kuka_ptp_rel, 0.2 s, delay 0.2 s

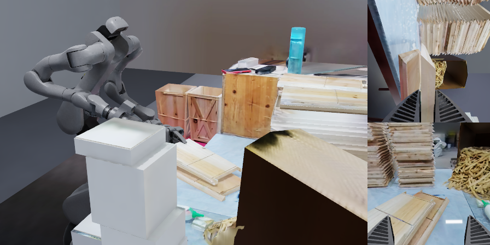R joints -127 3 7 -163 6 -17 6, 340 -250 193, 93 2 -36, 1 -100 -2, 119. L joints 91 7 2 -106 -78 30 -30, 371 8 62, 79 -62 0, 0 0 100, 22. Camera 980 -1668 833, -32 88 -34, 94 34 0

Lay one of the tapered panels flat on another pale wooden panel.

L: PTP_REL {A1 -0.41, A2 0.08, A3 0.40, A4 0.25, A5 0.33, A6 0.07, A7 0.07}
L: GRIP(0.0)
